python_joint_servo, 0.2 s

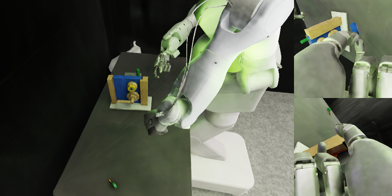R joints 67 -74 5 125 5 -12 -29, 331 -81 200, -5 99 -15, -21 13 97, 32, tips -51 -70 199, -49 -110 198, -29 -73 101, -9 -76 96, 11 -84 87. L joints 164 -12 -119 120 -3 3 31, 340 280 239, -24 -54 -81, 81 35 -48, 0, tips -37 92 188, -40 100 188, -23 80 98, -2 81 92, 15 86 84. Camera 364 727 826, 4 -70 -72, -100 -5 0
right.servo_j([1.166, -1.295, 0.090, 2.180, 0.084, -0.210, -0.501])
right.gripper.move(0.032)
right.move_thumb(-0.051, -0.070, 0.199)
right.move_index(-0.049, -0.110, 0.198)
right.move_middle(-0.029, -0.073, 0.101)
right.move_ring(-0.009, -0.076, 0.096)
right.move_little(0.011, -0.084, 0.087)
left.servo_j([2.855, -0.217, -2.077, 2.097, -0.059, 0.051, 0.534])
left.gripper.move(0.000)
left.move_thumb(-0.037, 0.092, 0.188)
left.move_index(-0.040, 0.100, 0.188)
left.move_middle(-0.023, 0.080, 0.098)
left.move_ring(-0.002, 0.081, 0.092)
left.move_little(0.015, 0.086, 0.084)

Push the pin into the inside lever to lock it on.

right.servo_j([1.182, -1.291, 0.097, 2.202, 0.067, -0.201, -0.522])
right.gripper.move(0.031)
right.move_index(-0.049, -0.111, 0.198)
left.servo_j([2.862, -0.219, -2.056, 2.091, -0.074, 0.066, 0.559])
